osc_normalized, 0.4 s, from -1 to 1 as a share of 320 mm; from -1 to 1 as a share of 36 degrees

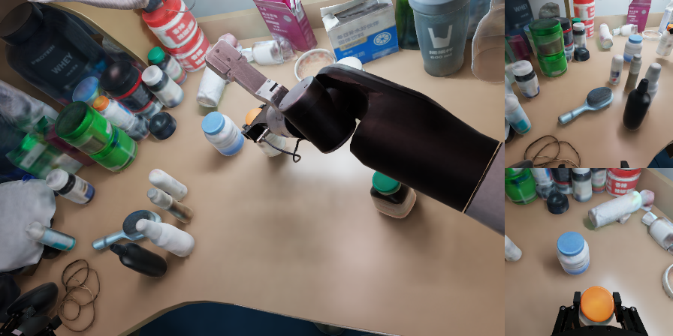R 525 -58 135, 61 50 -62, 61 -79 -2, 41. L 263 414 143, 74 -35 -57, -43 -90 0, 69. Camera 74 -235 706, 51 29 -81, -13 -91 -40

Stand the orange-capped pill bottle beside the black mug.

[-0.001, -0.270, -0.010, -0.060, -0.001, -0.336, 1.00, 0.000, 0.000, 0.000, 0.000, 0.000, 0.000, -1.00]
